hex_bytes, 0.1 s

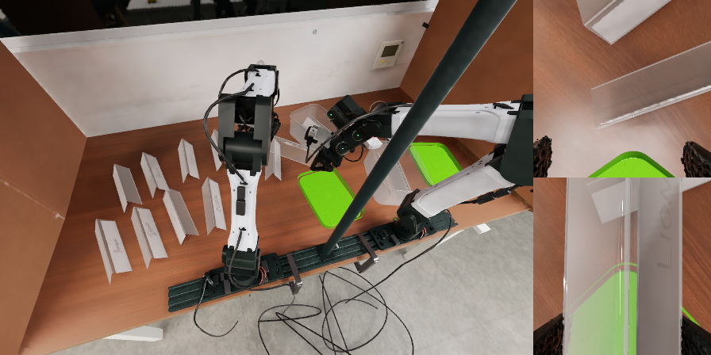R 166 533 485, -45 87 22, 42 -1 91, 61. L -7 530 551, 0 100 -1, 43 1 90, 76. Camera 667, 0 79 61, 100 0 0

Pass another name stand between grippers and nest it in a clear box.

7678377A47BF80586B5D683E79781D816803869258
